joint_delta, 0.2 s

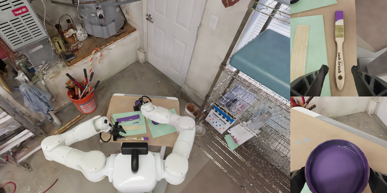R joints -14 -66 -11 -78 102 21 -30, 595 22 72, 62 32 -72, 46 -89 0, 73. L joints 18 -18 9 -116 -36 23 -42, 307 126 76, 1 -56 -83, -100 -2 0, 40. Camera -190 -49 1349, 56 1 -83, 4 -100 1

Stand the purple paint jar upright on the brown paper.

R498447505542500502505459 L500500500500500500500501
